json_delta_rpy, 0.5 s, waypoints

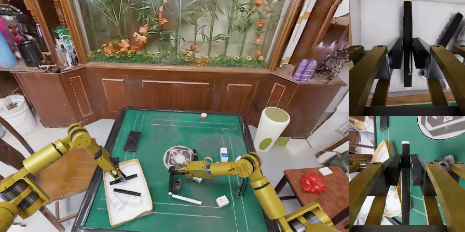R 532 -8 117, 35 67 -66, 1 -71 -71, 15. L 525 246 33, 3 -37 -93, -90 -41 14, 15. Camera -24 -21 975, 74 2 -67, 6 -100 3

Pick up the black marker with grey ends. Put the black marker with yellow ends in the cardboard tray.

{"right": {"position": {"x": 0.0, "y": -0.1, "z": -0.3}, "rotation": {"roll": -0.1, "pitch": -0.1, "yaw": 0.0}, "grip": 0.00}, "left": {"position": {"x": -0.7, "y": -0.8, "z": -6.4}, "rotation": {"roll": 0.5, "pitch": 0.1, "yaw": 0.0}, "grip": 0.31}}
